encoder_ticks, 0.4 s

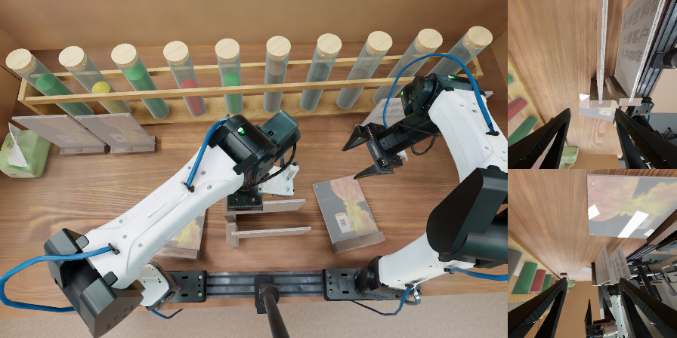R joints -10 106 82 -86 -31 62, 278 -214 158, -18 56 -81, -97 -22 6, 71. L joints -48 96 87 -84 -2 42, 202 46 197, 0 6 -100, -100 -2 0, 59. Camera 62 27 786, 31 -1 -95, -2 -100 0
1937,3248,2978,1073,1693,2756,71,1507,3139,3043,1089,2021,2530,59

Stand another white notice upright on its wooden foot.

1934,3270,2933,1068,1588,2680,72,1454,3152,3006,1129,2021,2469,60
